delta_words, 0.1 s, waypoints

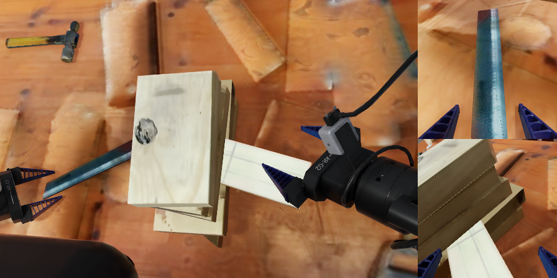R -21 702 190, -76 38 53, 65 32 69, 102. L -564 876 178, 82 45 36, 40 0 -92, 63. Camera 891, -21 94 28, 98 22 0

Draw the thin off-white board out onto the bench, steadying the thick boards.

R right 60 down 60 near 55 tipaway 16 ccw 20 tipright 6 open 1 L away 1 tipaway 0 close 1
